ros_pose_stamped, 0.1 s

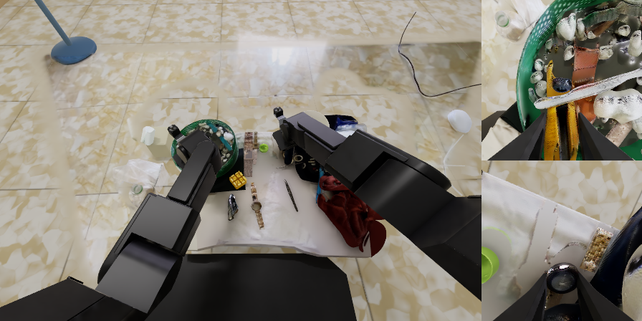R 658 -141 18, 27 -2 -96, 38 -92 13, 31. L 555 175 66, 24 22 -95, 68 -73 0, 34. Base. Camera 217 23 666, 50 0 -87, -1 -100 0
right_pose: {position: {x: 0.6582, y: -0.1409, z: 0.0183}, orientation: {x: 0.970, y: 0.201, z: 0.130, w: 0.038}}
right_gripper: {position: 0.0311}
left_pose: {position: {x: 0.5553, y: 0.1746, z: 0.0657}, orientation: {x: -0.918, y: -0.362, z: -0.153, w: 0.058}}
left_gripper: {position: 0.0342}
base: {forward: 0.0000, left: 0.0000, turn_left: 0.000}

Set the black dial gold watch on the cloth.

right_pose: {position: {x: 0.6564, y: -0.1404, z: 0.0241}, orientation: {x: 0.971, y: 0.201, z: 0.126, w: 0.038}}
right_gripper: {position: 0.0263}
left_pose: {position: {x: 0.5544, y: 0.1746, z: 0.0716}, orientation: {x: -0.918, y: -0.363, z: -0.151, w: 0.058}}
left_gripper: {position: 0.0290}
